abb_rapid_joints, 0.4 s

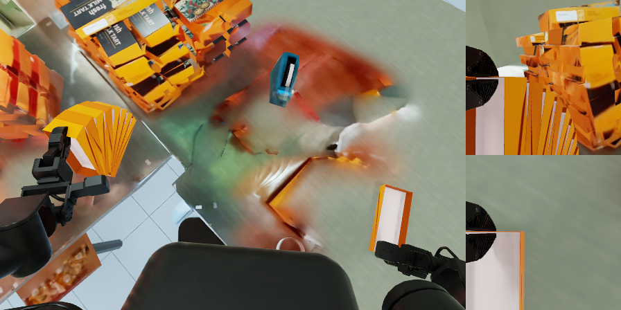R joints 56 -32 -24 -97 41 -2 51, 25 -513 34, 0 0 -100, 95 -32 0, 2. L joints 74 82 21 -131 -10 49 32, 393 455 295, 93 16 -32, -34 11 -93, 2. Camera 150 1 973, 24 -1 -97, -2 -100 0
T_ROB_R: MoveAbsJ [55.6,-31.8,-23.9,-97.3,41.4,-1.7,51.0], vmax, fine, tool0;
T_ROB_R: g_MoveTo 1.9;
T_ROB_L: MoveAbsJ [74.3,82.4,21.2,-131.0,-9.7,49.1,32.4], vmax, fine, tool0;
T_ROB_L: g_MoveTo 1.8;

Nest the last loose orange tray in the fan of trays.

T_ROB_R: MoveAbsJ [56.3,-31.7,-24.3,-98.3,41.3,-1.5,51.4], vmax, fine, tool0;
T_ROB_R: g_MoveTo 0.0;
T_ROB_L: MoveAbsJ [74.5,81.3,21.6,-130.8,-10.5,48.2,32.1], vmax, fine, tool0;
T_ROB_L: g_MoveTo 37.6;
